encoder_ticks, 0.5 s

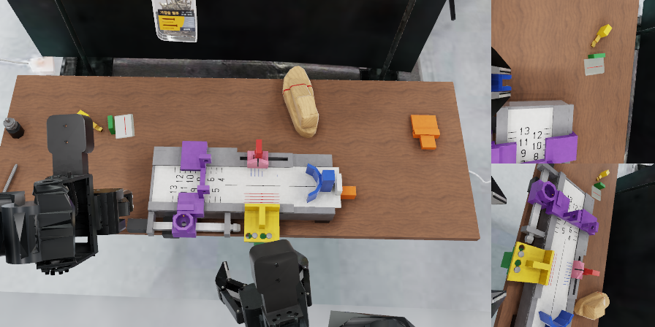R joints -24 -44 77 -128 -66 16 -65, 341 -33 187, 76 24 -61, 29 -96 -1, 85. L joints -30 56 -56 -118 110 25 65, 422 181 190, 50 -6 -87, 5 -99 10, 19. Camera 144 -27 936, 42 2 -91, 5 -100 0
1773,1550,2921,596,1299,2225,1310,85,1702,2687,1416,705,3300,2333,2783,19

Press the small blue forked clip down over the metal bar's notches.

1773,1550,2921,596,1299,2225,1310,85,1641,2573,1455,818,3575,2333,2940,0
